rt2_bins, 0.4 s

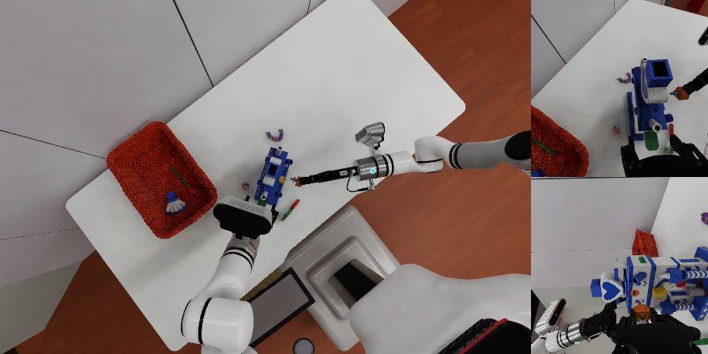R 364 -28 156, 45 89 -2, 0 -2 -100, 25. L 383 98 171, 27 -42 -86, -83 -55 1, 61. Camera 381 80 825, 8 -6 -100, -61 -79 0

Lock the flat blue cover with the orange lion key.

0 136 135 128 129 129 128 196 128 128 128 127 128 128 1
